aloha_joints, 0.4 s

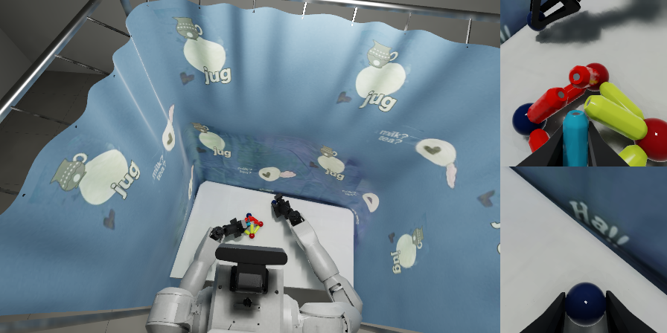R joints -5 -34 31 96 -26 -31 9, 578 -124 40, 62 47 -62, 61 -79 1, 33. L joints -15 14 -15 -104 -19 8 48, 431 26 36, 43 -76 -48, -90 -40 -17, 18. Camera 53 12 1400, 49 2 -87, 9 -100 2
[-0.265, 0.250, -0.257, -1.816, -0.336, 0.137, 0.833, 0.20, -0.093, -0.596, 0.537, 1.672, -0.451, -0.544, 0.157, 0.37]

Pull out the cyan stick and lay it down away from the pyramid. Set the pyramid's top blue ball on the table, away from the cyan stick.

[-0.283, 0.266, -0.222, -1.894, -0.321, 0.208, 0.871, 0.04, -0.098, -0.587, 0.543, 1.636, -0.446, -0.517, 0.158, 0.32]
